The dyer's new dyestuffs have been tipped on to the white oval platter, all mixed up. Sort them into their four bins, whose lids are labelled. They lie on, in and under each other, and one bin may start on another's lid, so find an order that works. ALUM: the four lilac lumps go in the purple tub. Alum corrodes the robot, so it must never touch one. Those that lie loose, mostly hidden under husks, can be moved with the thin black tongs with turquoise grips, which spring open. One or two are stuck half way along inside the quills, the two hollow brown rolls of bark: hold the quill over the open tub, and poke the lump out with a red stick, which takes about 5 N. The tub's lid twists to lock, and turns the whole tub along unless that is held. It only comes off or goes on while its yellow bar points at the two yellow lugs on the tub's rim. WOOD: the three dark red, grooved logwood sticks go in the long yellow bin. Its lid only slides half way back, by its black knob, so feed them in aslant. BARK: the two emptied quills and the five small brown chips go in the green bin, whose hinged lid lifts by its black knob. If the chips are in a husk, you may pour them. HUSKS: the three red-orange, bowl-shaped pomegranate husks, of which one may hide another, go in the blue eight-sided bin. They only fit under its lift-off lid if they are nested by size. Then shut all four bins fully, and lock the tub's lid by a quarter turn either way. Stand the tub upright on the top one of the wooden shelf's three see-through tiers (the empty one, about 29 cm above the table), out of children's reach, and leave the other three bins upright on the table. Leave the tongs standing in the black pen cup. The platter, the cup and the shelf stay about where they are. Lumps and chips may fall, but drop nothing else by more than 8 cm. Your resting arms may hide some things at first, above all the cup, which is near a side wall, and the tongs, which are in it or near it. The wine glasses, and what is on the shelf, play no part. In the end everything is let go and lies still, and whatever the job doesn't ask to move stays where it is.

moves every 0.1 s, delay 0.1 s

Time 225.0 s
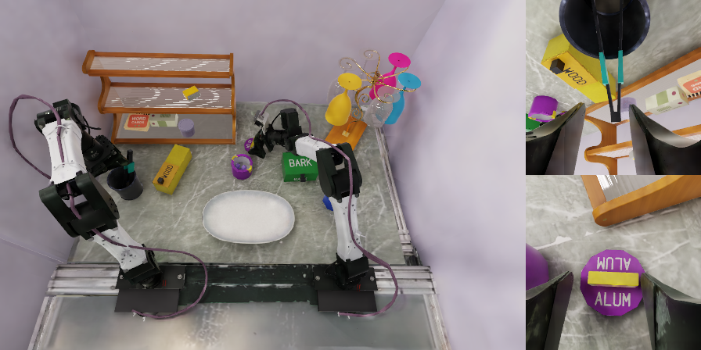C560 R499737416415541533536500593069 L393702374509599510431499572044

R505502505500504500500
R505502504500503500500
R503502503500503500500
R503503503500503500500
R503503503500503500500
R503503503500503500500
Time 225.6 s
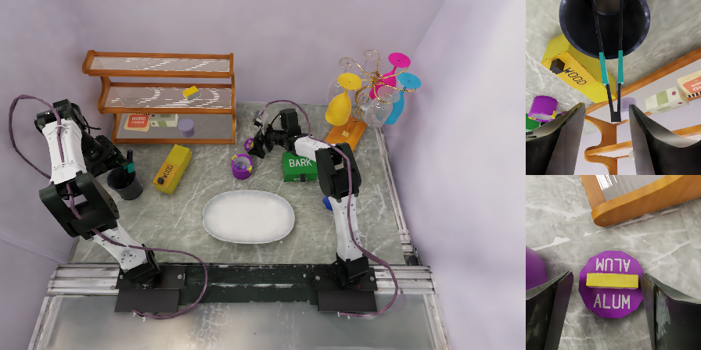C560 R499737416415540533536500593069 L393702374509599510431499572044

R503503503499503500500
R504504502499503500500
R503504501
R503504500
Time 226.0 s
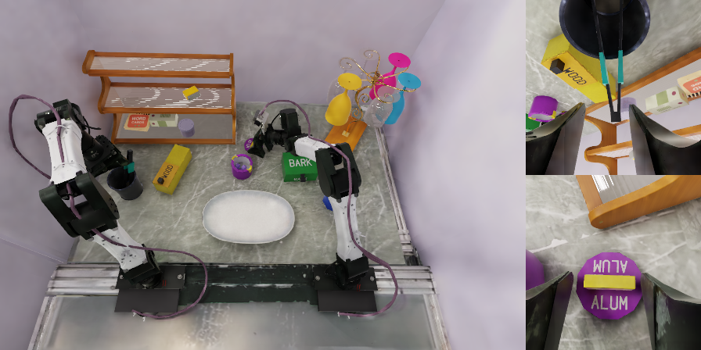C560 R499737417415540534537500593069 L393702374509599510431499572044

R502502501
R502500501
hold
hold
